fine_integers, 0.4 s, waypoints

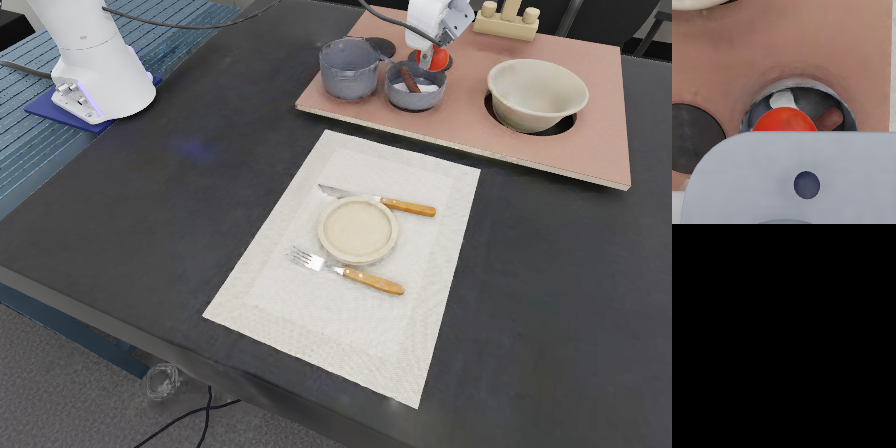R 622 208 129, -1 0 -100, -18 -98 0, 50. Camera 713 -467 499, -24 54 -81, 92 38 -1
62152,20836,12935,-31289,2769,106,4994

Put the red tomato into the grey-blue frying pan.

62370,20815,11290,-31268,2762,18,896
